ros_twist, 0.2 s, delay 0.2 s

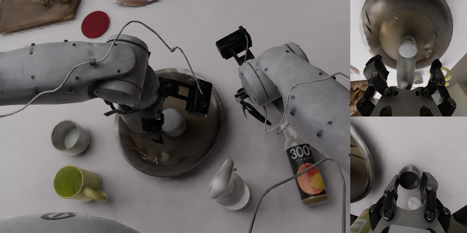R 456 -178 47, 31 17 -94, 50 -87 0, 55. L 368 26 102, 0 0 -100, -100 8 0, 113. Camera 130 -225 859, 29 27 -92, 8 -96 -26

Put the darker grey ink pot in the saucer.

right_twist: {linear: {x: 0.000, y: 0.000, z: 0.000}, angular: {x: 0.00, y: 0.00, z: 0.00}}
right_gripper: {position: 0.041}
left_twist: {linear: {x: 0.003, y: -0.005, z: 0.100}, angular: {x: 0.00, y: -0.02, z: 0.20}}
left_gripper: {position: 0.117}
